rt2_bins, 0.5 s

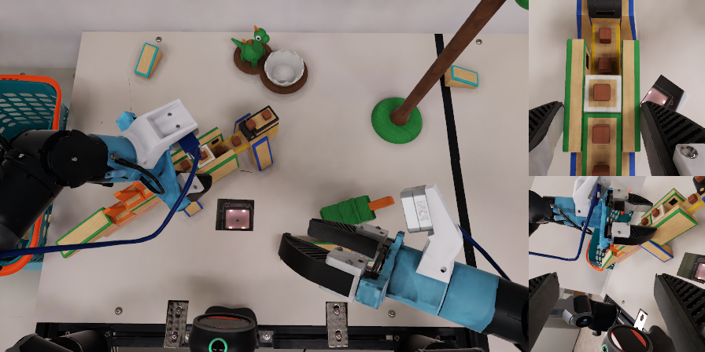R 170 -68 250, 36 88 -31, 34 -44 -83, 78. L 306 102 116, 28 -41 -87, -82 -57 1, 63. Camera 117 -22 690, 28 1 -96, 1 -100 0

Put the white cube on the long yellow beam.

0 128 128 128 128 128 128 39 130 128 130 128 126 128 29
